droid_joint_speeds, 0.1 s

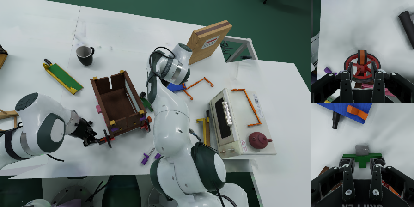R joints -112 -53 107 -93 63 91 37, 585 -140 74, -19 24 -95, -77 -63 0, 38. L joints -7 -23 -22 -155 -47 129 -110, 327 143 100, -9 -43 -90, 88 39 -27, 39. Camera 150 11 868, 43 -18 -89, -2 -98 19

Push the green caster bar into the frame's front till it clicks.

[-0.03, -0.01, 0.00, 0.03, 0.00, -0.04, 0.02, 0.56, 0.00, 0.00, 0.00, 0.00, 0.00, 0.00, 0.00, 0.56]
